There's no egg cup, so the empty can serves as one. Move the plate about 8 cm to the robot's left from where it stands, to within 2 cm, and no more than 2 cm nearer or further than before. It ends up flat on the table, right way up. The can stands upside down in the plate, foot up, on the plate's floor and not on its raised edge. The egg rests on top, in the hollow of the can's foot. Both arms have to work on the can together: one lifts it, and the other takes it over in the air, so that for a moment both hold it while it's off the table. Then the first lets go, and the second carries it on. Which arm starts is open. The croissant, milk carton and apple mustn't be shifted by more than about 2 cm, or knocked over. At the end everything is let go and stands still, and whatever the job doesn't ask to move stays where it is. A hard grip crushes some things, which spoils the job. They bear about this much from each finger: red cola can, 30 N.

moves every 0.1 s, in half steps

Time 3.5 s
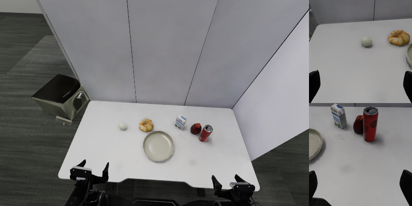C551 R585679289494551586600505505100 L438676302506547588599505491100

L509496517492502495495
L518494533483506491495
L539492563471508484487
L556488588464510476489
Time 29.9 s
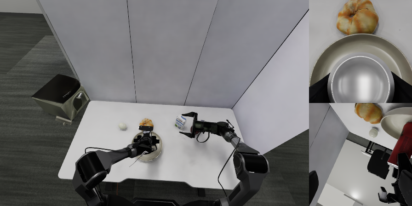C551 R545689364415539535482542411097 L494710349500583556600501498057

L500502498500500500529
L500502498500500500529
L500502500500500500517
hold
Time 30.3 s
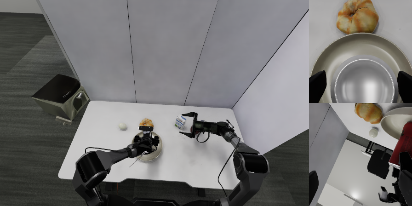C551 R545689364415539535482542411097 L494710348500583556600501498084

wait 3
L498474500
L498452500
L494412504498496500500
L490378507498494500500
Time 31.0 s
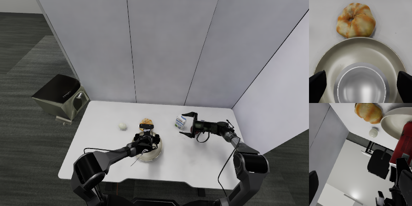C551 R545689364415539535482542411097 L495703349501583556600501498084

L454404529494470498500
L419444550490448495500
L394502568485430493500
L389538572483426493500
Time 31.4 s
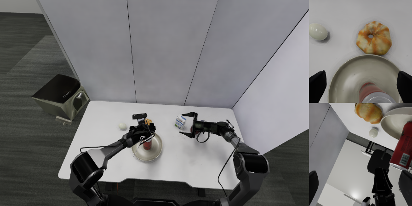C551 R545689364415539535482542411097 L484695358489585551597498524084

L393572572483424493500
L395588570483424493500
L399594569485424491495
L399594569485424491495
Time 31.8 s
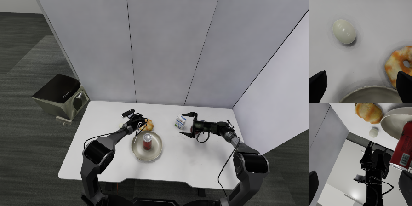C551 R545689364415539535482542411097 L467710371473589536579499561081

L408584563487430491493
L416576554487438493500
L435556541490452495500
L450542530492462495500
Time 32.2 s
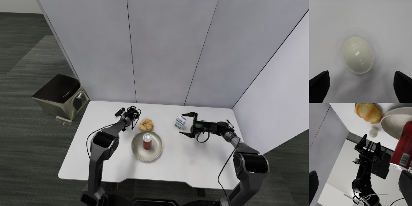C551 R545689364415539535482542411097 L454724380466592521556502583076

L471520514496476496500
L486504503498486496500
L494496496498492498500
L496494496
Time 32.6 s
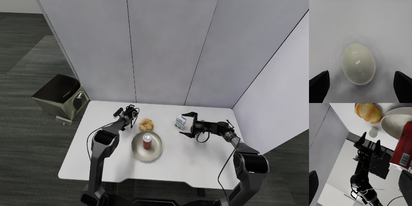C551 R545689364415539535482542411097 L452726382466592518551502586076

L496494496
L496494496
L498496498
hold
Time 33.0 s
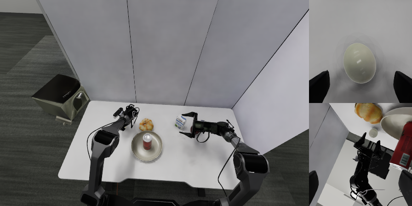C551 R545689364415539535482542411097 L452725381466593517550502587076

hold
hold
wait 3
L492518503508500495495
L486532505514498493495
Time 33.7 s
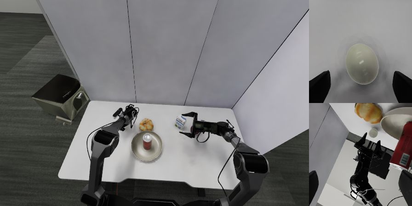C551 R545689364415539535482542411097 L451727380466593516548502588073

L486532507514498493495
L489522513516498493492
L491514515516500495492
L491514513516500495492
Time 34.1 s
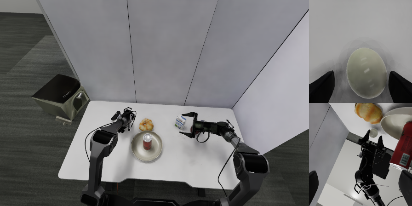C551 R545689364415539535482542411097 L449733380469593520545496589062

L493510513516502495495
L495508512514502495500
L495506512514502495500
L495506510512502495500
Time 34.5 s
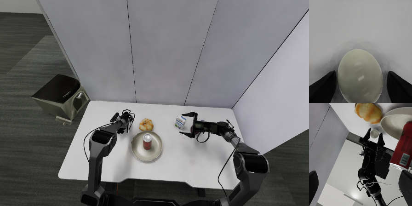C551 R545689364415539535482542411097 L447736381471593524544491589059

L497504510512502497500
L499498508510502497495
L501494508508504499495
L502494506506504500492
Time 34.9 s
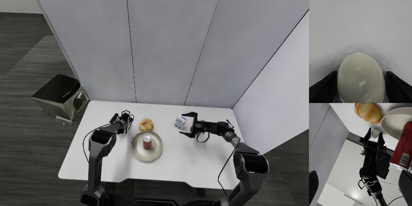C551 R545689364415539535482542411097 L447737382471592526543488589054

L502494506504504500492
L502494504504504500492
L502494504504504500492
L502494504504504500492
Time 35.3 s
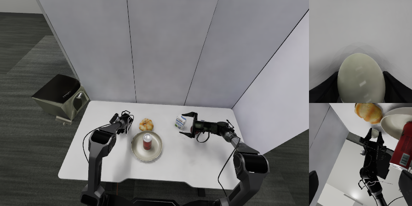C551 R545689364415539535482542411097 L447737382472592528544487589046

L502494504502502500495
L502496502502500500495
L500498500500500500506
hold
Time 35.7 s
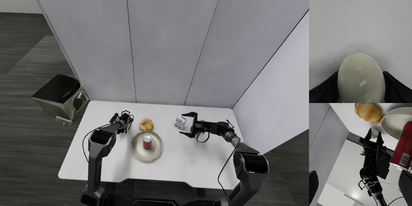C551 R545689364415539535482542411097 L447736382472592529545486588046

hold
hold
L500476500
L502452500
L513418487498512500500
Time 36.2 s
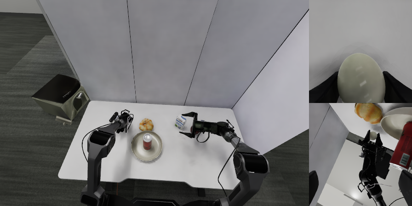C551 R545689364415539535482542411097 L447732383473591530545485588046

L524394472496522502500
L544392445494544506500
L565404421493560509500
L576416408489570511500
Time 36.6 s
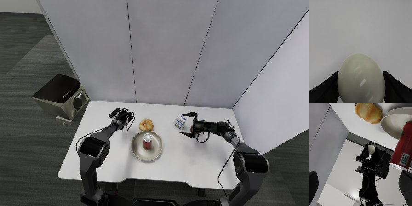C551 R545689364415539535482542411097 L454713376478591536565486574046

L578422406489574513500
L576420406489576513500
L576420404489576513500
L577424402489576513500
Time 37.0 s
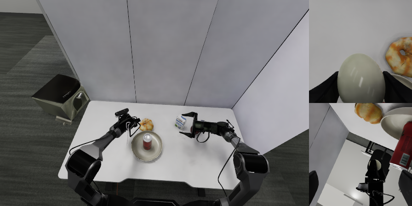C551 R545689364415539535482542411097 L467698362489591540591493541046

L579428400489576513500
L575452402489570511500
L574476405489562511500
L561494422493548509500
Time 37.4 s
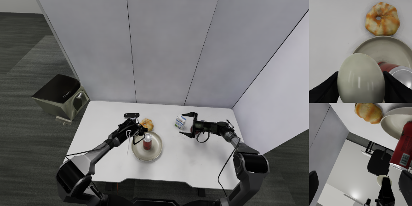C551 R545689364415539535482542411097 L479689347499592539600499504046

L548504439492538507500
L525506462494522504500
L513506479494512502500
L505506488496504502500
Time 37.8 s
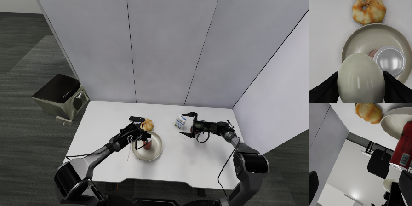C551 R545689364415539535482542411097 L483689342502592538600501492046

L503504490
L503504490
L501504490
L502504494
